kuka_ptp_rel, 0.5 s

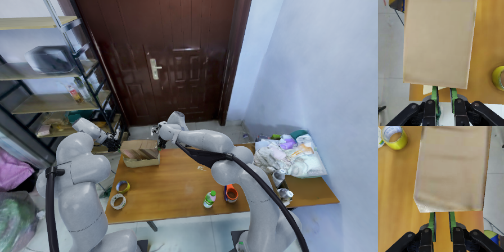R joints 27 44 12 -73 22 128 -69, 607 184 199, -7 49 -87, 100 5 -5, 23. L joints 11 26 12 -97 -32 110 123, 618 478 198, 2 -45 -89, -100 -7 1, 21. Camera -97 5 1118, 70 -5 -71, -8 -100 -1

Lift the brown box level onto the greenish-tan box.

R: PTP_REL {A1 1.59, A2 3.57, A3 -0.34, A4 1.38, A5 -0.23, A6 2.80, A7 1.13}
R: GRIP(23.4)
L: PTP_REL {A1 2.68, A2 4.22, A3 -1.14, A4 1.87, A5 0.06, A6 1.02, A7 3.07}
L: GRIP(21.0)
